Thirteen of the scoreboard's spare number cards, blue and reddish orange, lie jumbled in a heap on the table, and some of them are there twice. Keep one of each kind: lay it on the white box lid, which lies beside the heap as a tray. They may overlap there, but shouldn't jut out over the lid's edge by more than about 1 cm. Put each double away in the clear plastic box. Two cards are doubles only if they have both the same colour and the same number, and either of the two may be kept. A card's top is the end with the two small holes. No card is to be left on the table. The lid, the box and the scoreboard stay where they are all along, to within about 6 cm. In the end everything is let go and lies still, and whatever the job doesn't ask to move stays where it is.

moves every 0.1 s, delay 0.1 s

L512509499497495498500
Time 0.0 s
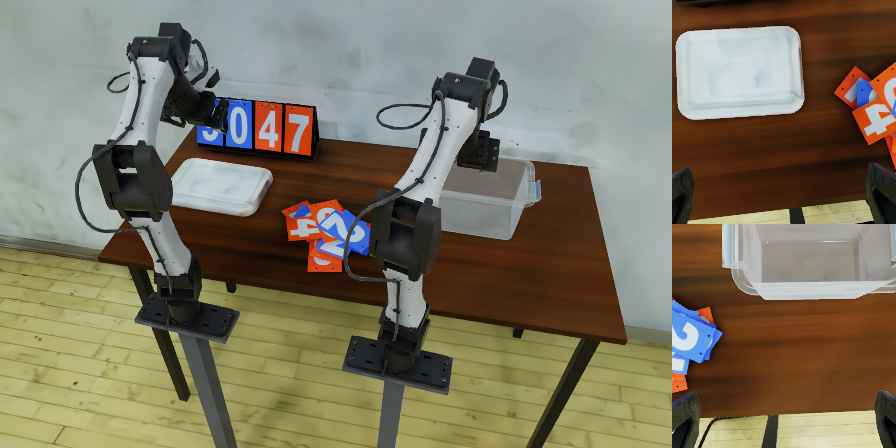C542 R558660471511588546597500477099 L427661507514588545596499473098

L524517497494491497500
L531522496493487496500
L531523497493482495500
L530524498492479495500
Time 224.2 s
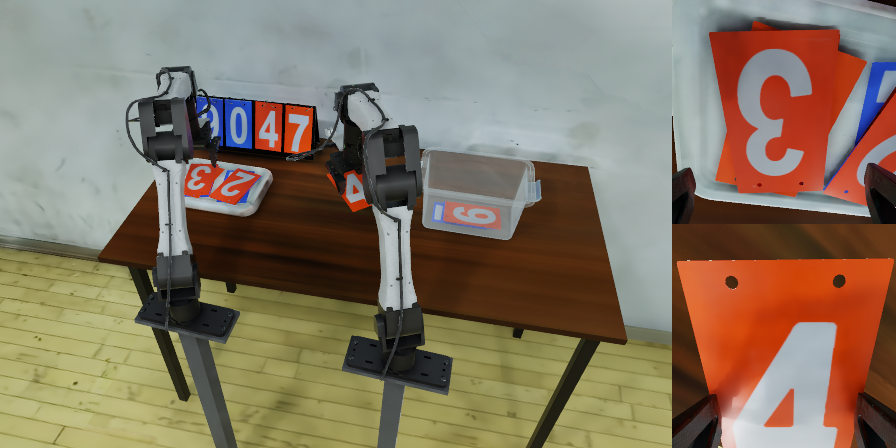C542 R514698507500599510586495550075 L404718549500600499600500497097

R552479509502476495500
R548490509502477495500
R544498506500479495500
R529503504498484496500
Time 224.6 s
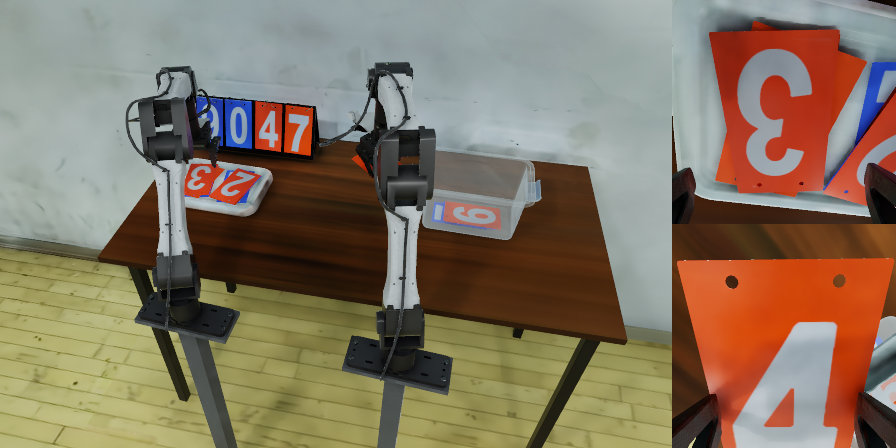C542 R530689510501599516574489566075 L404718549500600499600500497097

R531506505498486496500
R536511506498486495500
R543514506498485495500
R535515505497489496500
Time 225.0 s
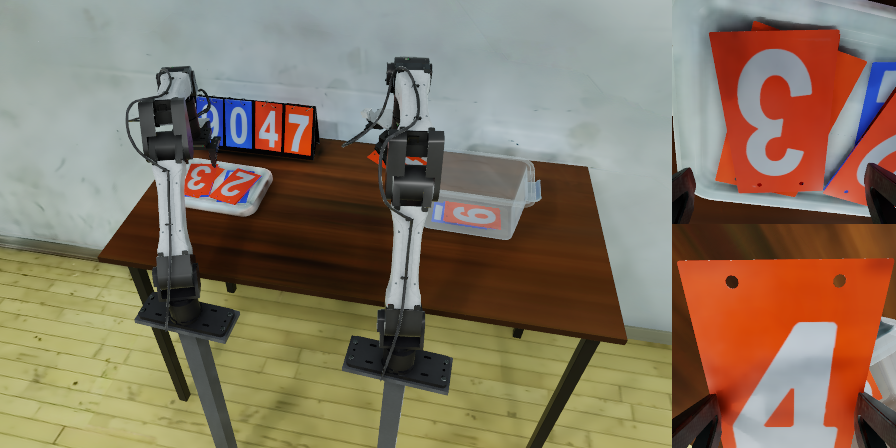C542 R541686510503598518565485574075 L404718549500600499600500497097

R534515508498488495500
R538515510498487495500
R544515510498485494500
R536516507498489496500
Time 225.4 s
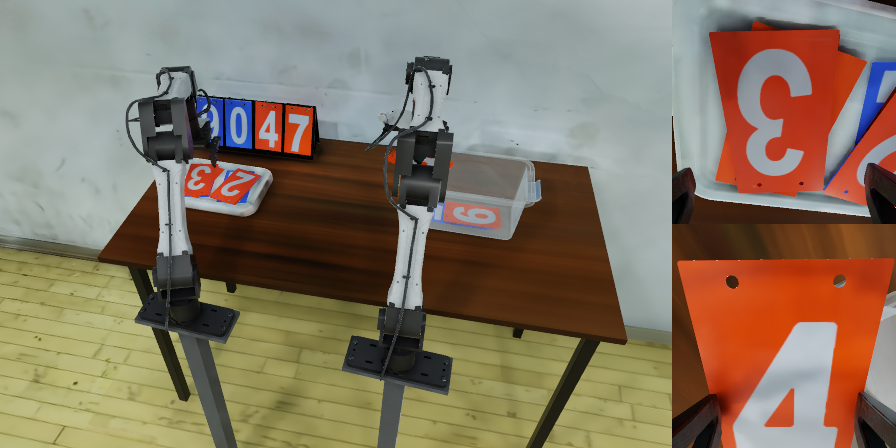C542 R552686512506598520556481581075 L404718549500600499600500497097

R535516507498488495500
R538515508498487495500
R544515510498486494500
R536517507497490496500
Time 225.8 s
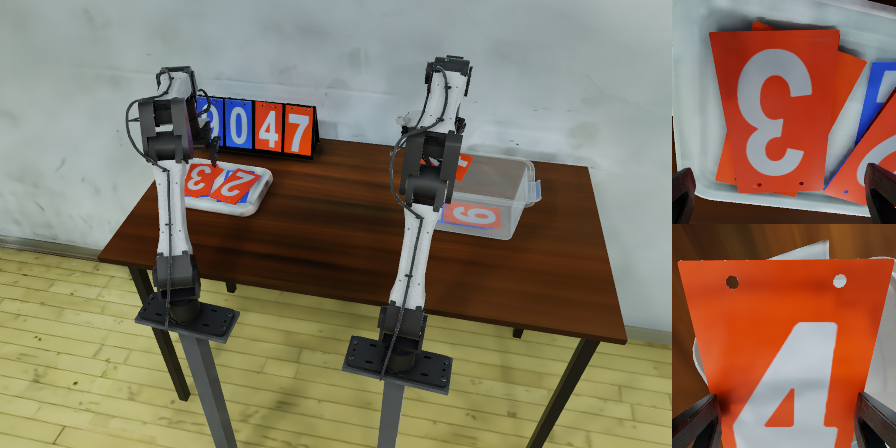C542 R563686513509597522546476586075 L404718549500600499600500497097

R535517506497489496500
R538516508498487495500
R544516509498486495500
R536517506497489497500
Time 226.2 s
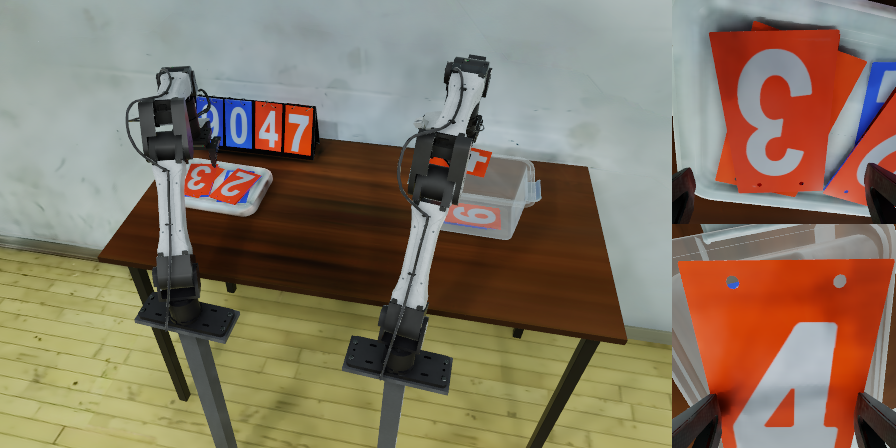C542 R574686515512596525535472590075 L404718549500600499600500497097

R532527505494489499500
R530536504492489500500
R529539505492489501500
R522549501488492504500
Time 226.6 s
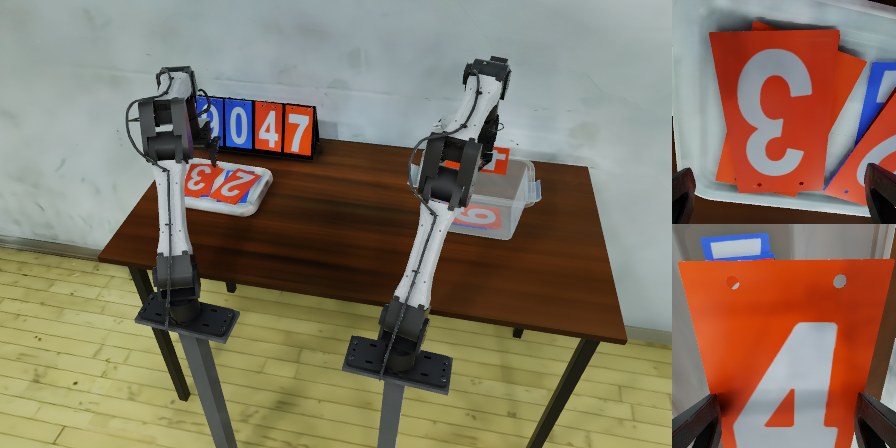C542 R585690517513596524525474593075 L404718549500600499600500497097

R513555500487495506500
R506553501488496507500
R503555500488498508500
R502556499488499508500
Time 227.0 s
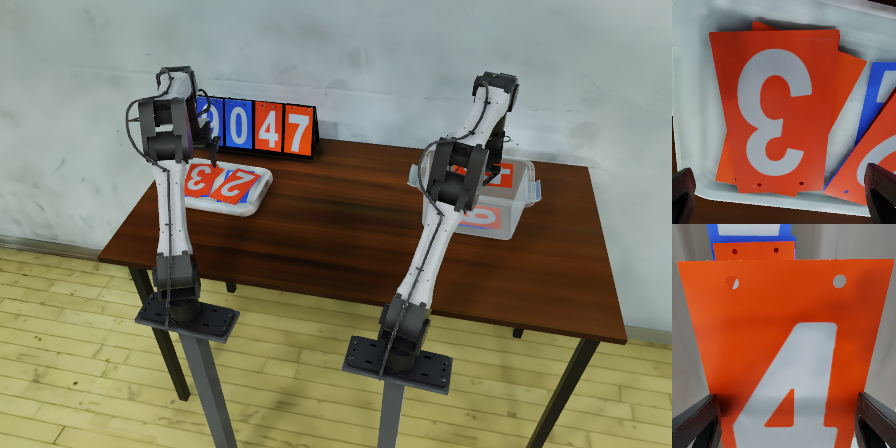C542 R587702517509599514522485596075 L404718549500600499600500497097

R501550499489500507500
R501550497490500507500
R501546498493500505500
R501543497494500505500
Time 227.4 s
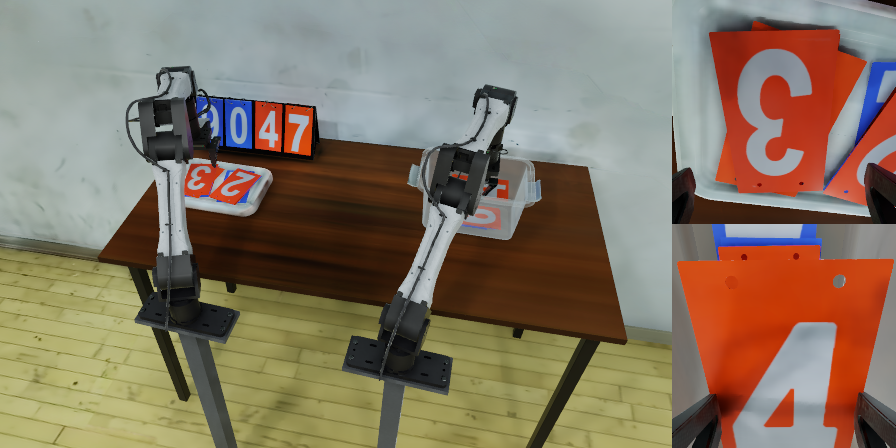C542 R588713518505600507522492597075 L404718549500600499600500497097

R499537494493500505500
R499532494494500505500
R499535494494501505500
R499539494493501505500
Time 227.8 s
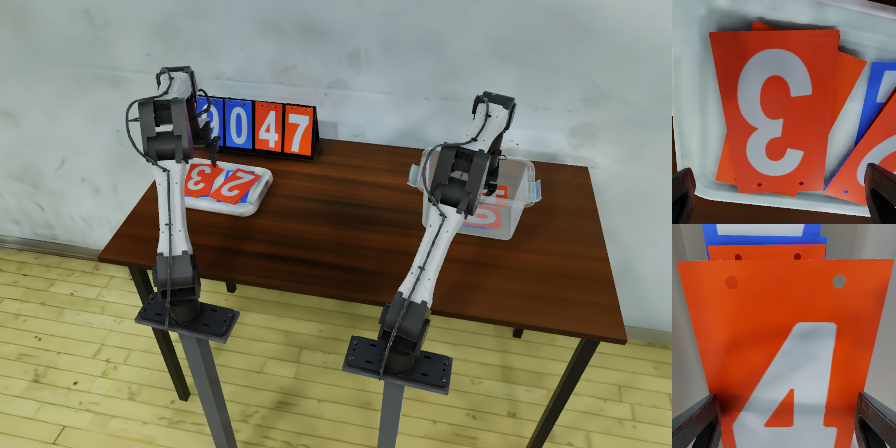C542 R588717518504600505521494597075 L404718549500600499600500497097

R498538493493501505500
R499537493494501505500
R498537492493500505500
R498535492493500505500
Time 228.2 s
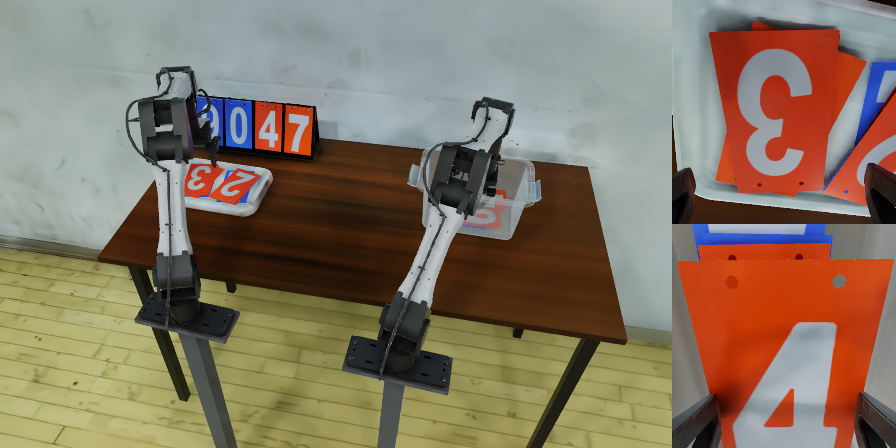C542 R588720518504600504521495598075 L404718549500600499600500497097

R499534493494501505500
R499534493494501505500
R498533492493501505500
R498531492494501505500
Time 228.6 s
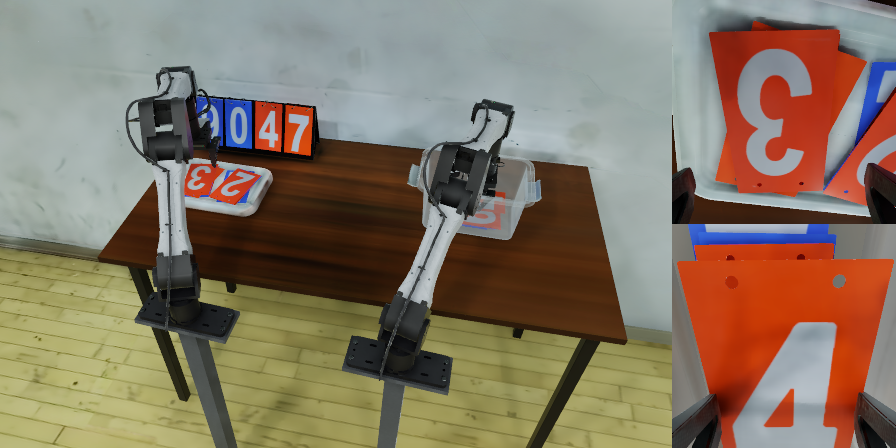C542 R588722518504600504521496598075 L404718549500600499600500497097

R498529493494501505500
R498528492494501505500
R499527493494501505500
R499523493495501504500
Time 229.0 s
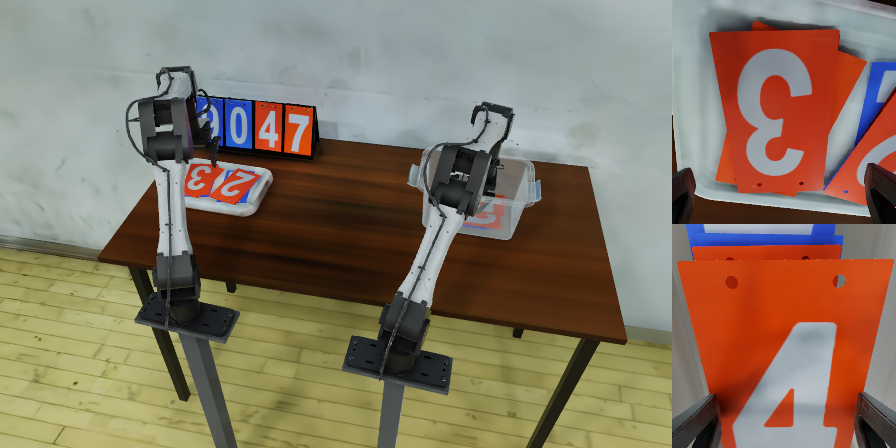C542 R588725518502600501522498598075 L404718549500600499600500497097

R500514496497500502500
R500504497
hold
hold
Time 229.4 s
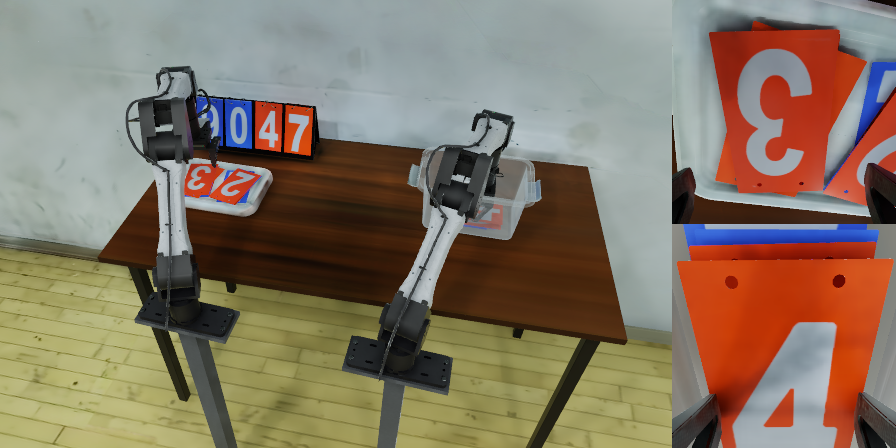C542 R587729516499600498522502598075 L404718549500600499600500497097

hold
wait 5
R500498501501500500514
R500498501501500500511
R500498501501501500505
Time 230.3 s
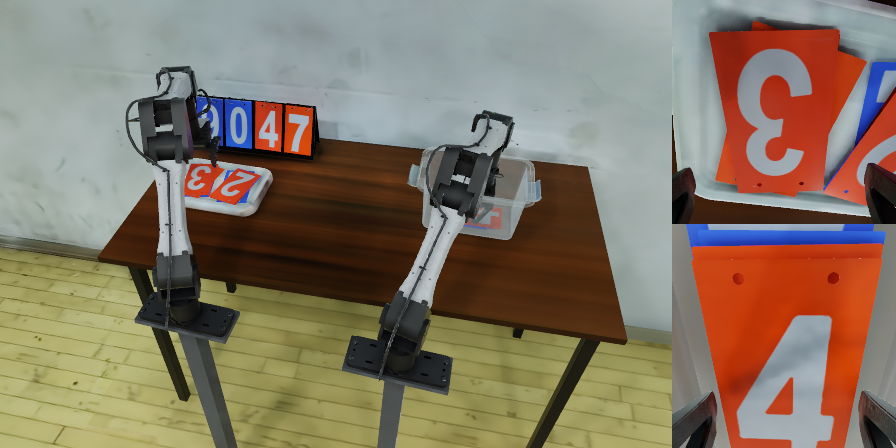C542 R587730516499600498522503598086 L404718549500600499600500497097

R501497501
R500497501
R500497501
R500478501503500499500
R500459501504500497500
R502441503508500495500
R505429508513500492500
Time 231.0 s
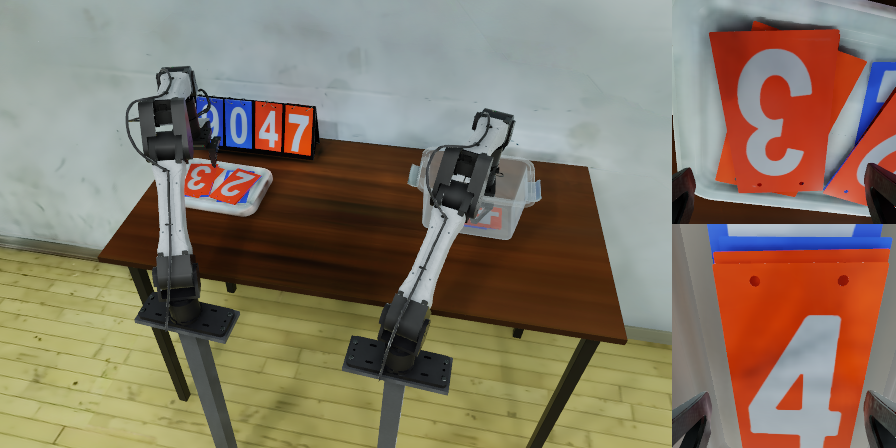C542 R587724515499600498522502598086 L404718549500600499600500497097

R504425506516500491500
R503423505518500490500
R502424503518500490500
R501430501517500491500
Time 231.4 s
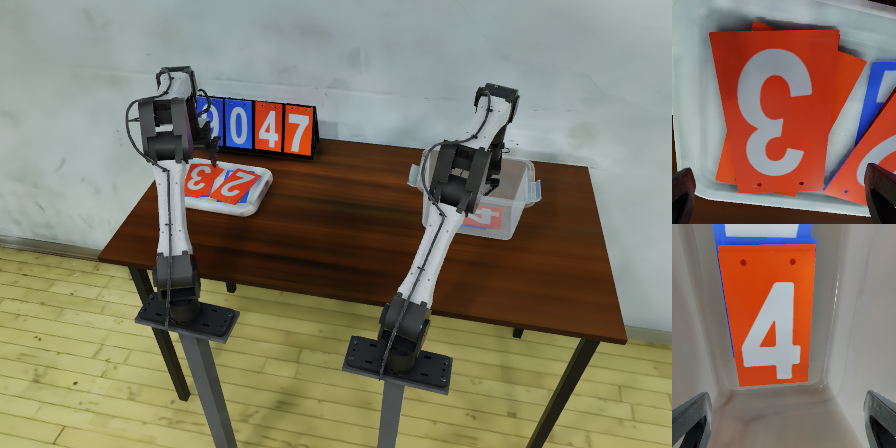C542 R588702517508599515521483596086 L404718549500600499600500497097

R500456499510500494500
R499478498505500497500
R500492499
R500495499
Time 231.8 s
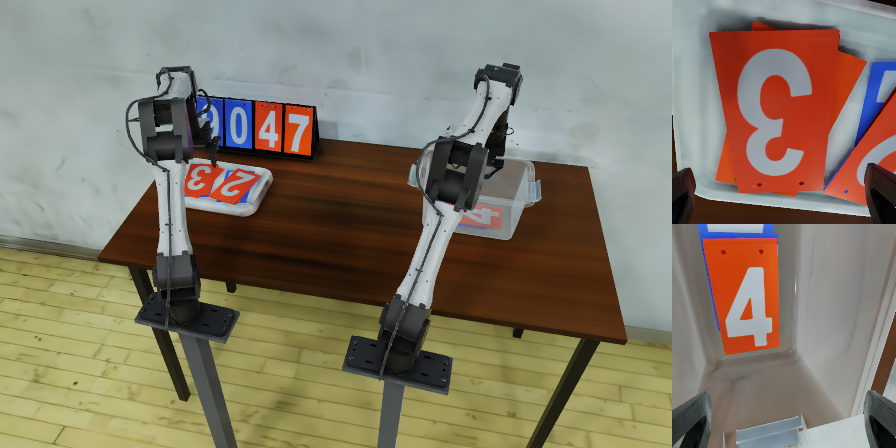C542 R588693518512597523520475595086 L404718549500600499600500497097

R500493499
R500493499
R500493499
R500493499
R500494499
R500495500
R500497500
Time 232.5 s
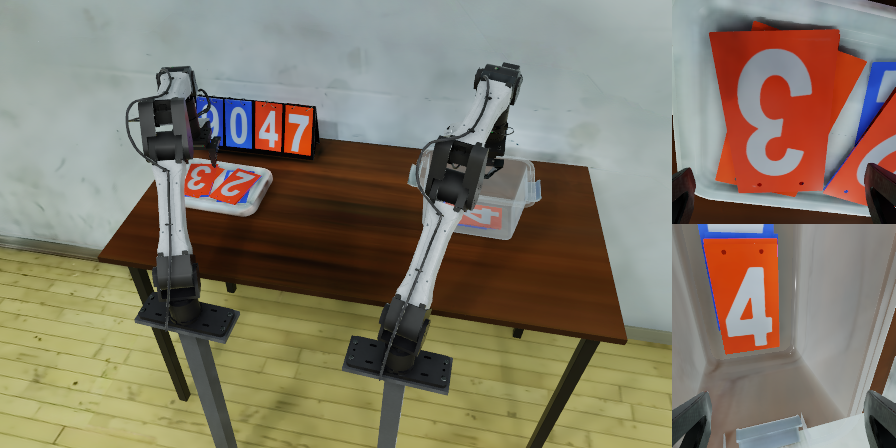C542 R588691517513596524520474594086 L404718549500600499600500497097

hold
hold
hold
hold
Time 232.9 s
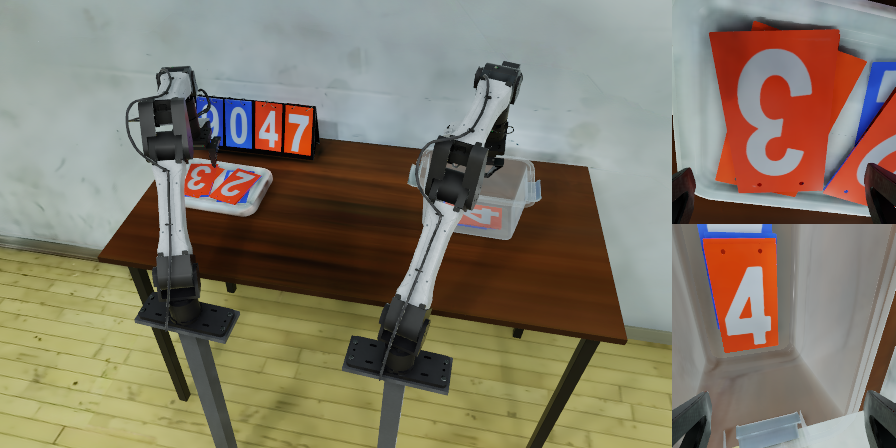C542 R588691517513596524520474594086 L404718549500600499600500497097

hold
hold
hold
hold
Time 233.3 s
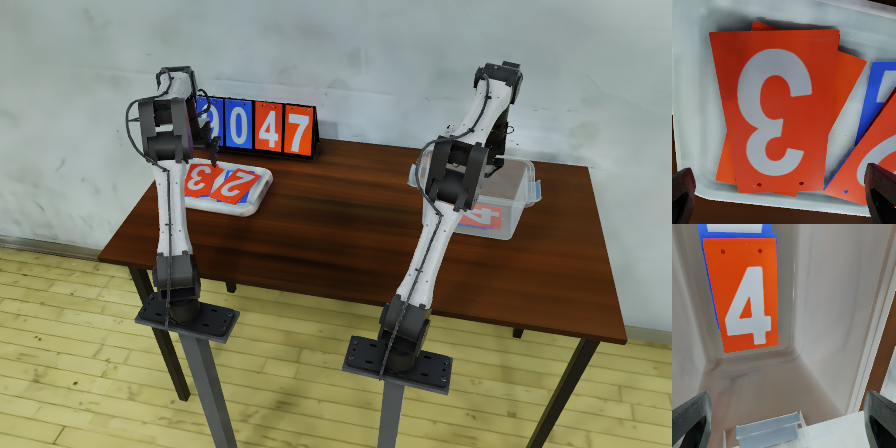C542 R588691517513596524520474594086 L404718549500600499600500497097

hold
hold
hold
hold
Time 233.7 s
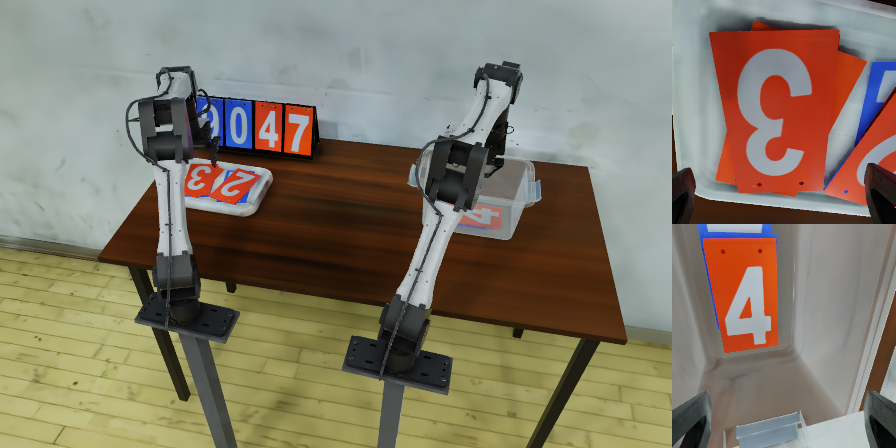C542 R588691517513596524520474594086 L404718549500600499600500497097

done
